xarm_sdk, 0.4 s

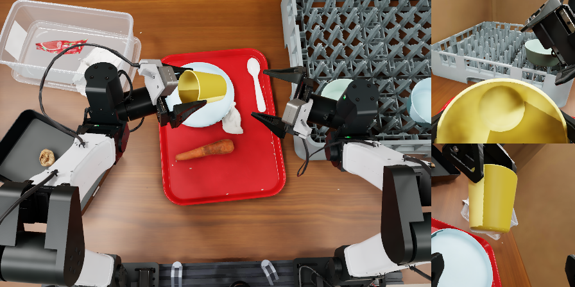R 359 -82 207, 33 94 -3, 68 -22 70, 92. L 376 61 211, 34 -93 -14, -94 -34 1, 75. Camera 43 32 891, 30 -2 -95, -3 -100 1
right.set_servo_cartesian([359.2, -81.5, 206.7, 92.8, -45.6, 158.5])
right.set_gripper_position(845)
left.set_servo_cartesian([375.8, 60.7, 211.4, 176.2, -81.9, -66.3])
left.set_gripper_position(690)

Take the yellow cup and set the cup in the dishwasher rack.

right.set_servo_cartesian([362.1, -71.2, 197.7, 92.5, -47.4, 160.6])
right.set_gripper_position(850)
left.set_servo_cartesian([373.0, 60.8, 220.6, 183.6, -83.3, -74.6])
left.set_gripper_position(632)
